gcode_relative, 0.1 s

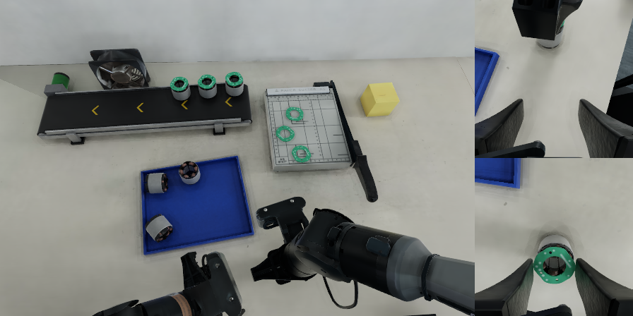R 159 -94 24, 3 1 -100, 26 -96 0, 43. L 109 21 26, 20 -54 -82, -93 -36 0, 57. Camera 89 9 589, 46 -2 -89, -4 -100 0

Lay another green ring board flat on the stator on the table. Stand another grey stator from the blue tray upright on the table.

T1 G91 G1 X0.1 Y0.0 Z-0.5 A0.0 B0.0 C0.0 S35.9
T2 G91 G1 X0.0 Y0.0 Z0.0 A0.0 B0.0 C0.0 S57.8
